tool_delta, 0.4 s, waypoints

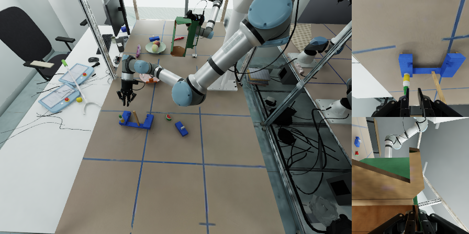R 81 596 1424, -57 -33 -76, 14 -94 30, 4. L -343 841 683, -14 80 -58, 98 2 -21, 24. Camera 996, 1 83 57, 100 -1 0

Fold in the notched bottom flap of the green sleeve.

R500500500500500500496 L505536433503523499476
